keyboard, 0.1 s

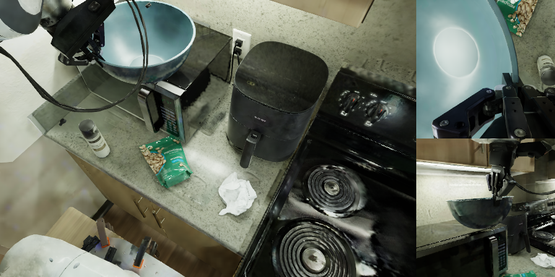R -264 479 535, 18 96 23, -58 29 -76, 6. Camera 900, 0 84 54, 100 0 0

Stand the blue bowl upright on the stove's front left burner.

> x6
